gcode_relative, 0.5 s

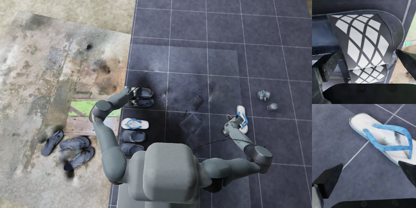R 418 -644 84, 42 -45 -79, -74 -68 0, 100. L 568 289 61, 21 2 -98, 2 100 2, 97. Camera 70 49 1541, 30 1 -95, 5 -100 1

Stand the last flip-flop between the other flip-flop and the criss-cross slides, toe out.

T1 G91 G1 X1.2 Y0.2 Z0.6 A0.0 B0.0 C0.0 S96.9
